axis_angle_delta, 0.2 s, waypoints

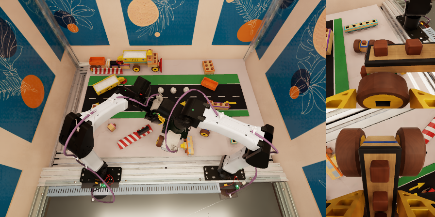R 130 -35 214, 8 25 -96, 29 92 26, 31. L 228 -20 193, -25 -83 -49, -95 31 -4, 51. Camera -166 -1 943, 50 -1 -87, -1 -100 0

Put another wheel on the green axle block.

right position: 0.8 2.6 1.3; rotation: 0.84 -0.42 0.35 7.5; gripper: 0.0
left position: -0.7 -0.6 -0.1; rotation: -0.92 0.29 -0.28 2.2; gripper: 1.0
